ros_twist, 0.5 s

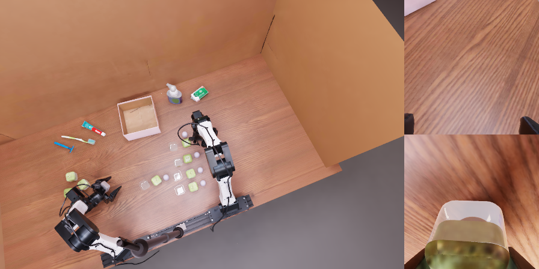R 341 -313 42, -19 -29 -94, 86 -51 -2, 46. L 326 235 51, 42 -81 -41, -89 -46 0, 69. Camera 3 -113 1429, 28 -11 -95, -37 -93 0

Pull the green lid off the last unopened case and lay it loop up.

right_twist: {linear: {x: 0.017, y: 0.001, z: 0.026}, angular: {x: 0.00, y: -0.05, z: 0.01}}
right_gripper: {position: 0.073}
left_twist: {linear: {x: 0.000, y: 0.000, z: 0.000}, angular: {x: 0.00, y: 0.00, z: 0.00}}
left_gripper: {position: 0.070}
